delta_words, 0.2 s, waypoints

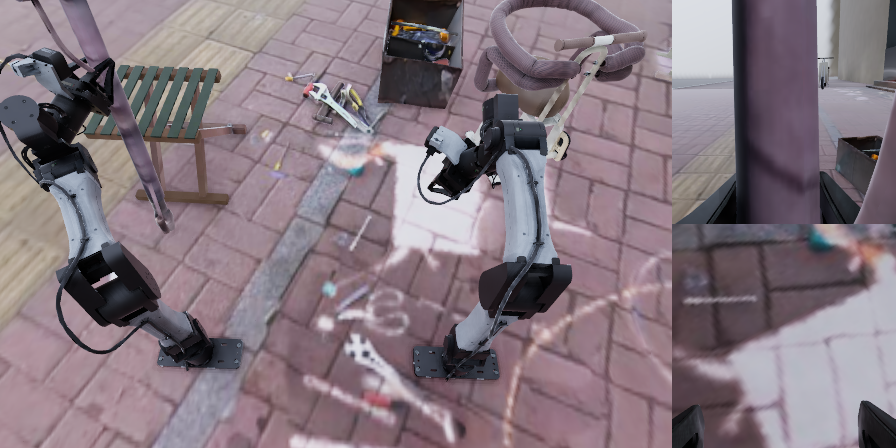R 231 678 525, -40 84 36, 51 -12 85, 75. L -454 463 629, 36 -24 90, 93 0 -37, 36. Camera 963, 0 86 51, 100 1 0

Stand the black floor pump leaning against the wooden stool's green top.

R up 1 near 1 open 1 L left 5 up 2 away 5 tipnear 1 cw 1 tipright 3 close 36
